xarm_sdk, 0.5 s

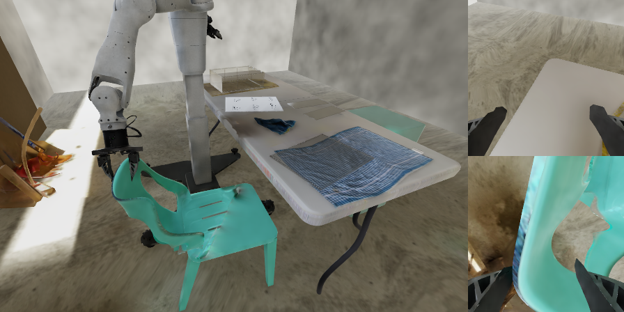R -381 -603 2, -7 -37 -93, 99 -13 -2, 58. L 284 578 296, 75 35 -56, 43 -90 1, 82. Camera -218 -1270 471, 27 79 -55, 95 -32 0
right.set_servo_cartesian([-381.2, -603.4, 2.4, -178.8, 22.0, 82.8])
right.set_gripper_position(604)
left.set_servo_cartesian([284.0, 577.9, 296.2, 178.6, -56.0, 26.4])
left.set_gripper_position(850)

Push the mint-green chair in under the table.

right.set_servo_cartesian([-320.7, -602.0, -4.3, -179.8, 20.4, 83.7])
right.set_gripper_position(574)
left.set_servo_cartesian([284.0, 577.9, 296.5, 178.6, -56.0, 26.4])
